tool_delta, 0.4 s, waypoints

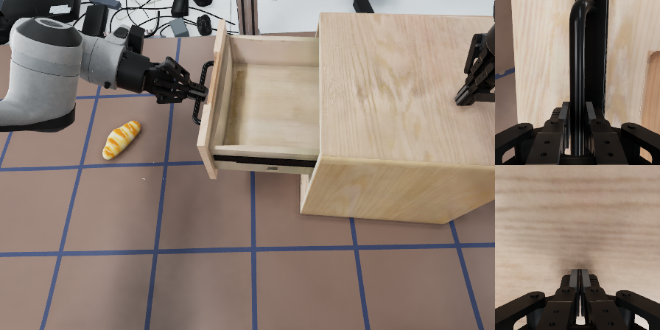R 341 440 323, 0 100 1, 0 1 -100, 1. L -132 538 422, 91 40 -10, 40 -92 0, 11. Camera 791, -4 91 42, 100 5 0

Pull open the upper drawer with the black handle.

R501501509500499500499 L502488479502502499531
